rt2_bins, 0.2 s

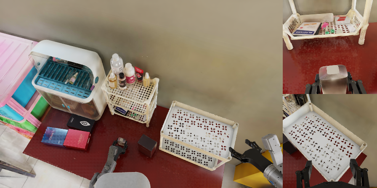R 257 -431 470, 75 33 -57, 39 -92 -2, 72. L 410 86 50, 91 -34 -25, -35 -94 0, 47. Camera 34 -49 1290, 50 1 -87, -1 -100 -2

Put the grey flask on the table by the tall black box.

0 128 128 128 128 128 128 0 128 128 128 128 128 128 227
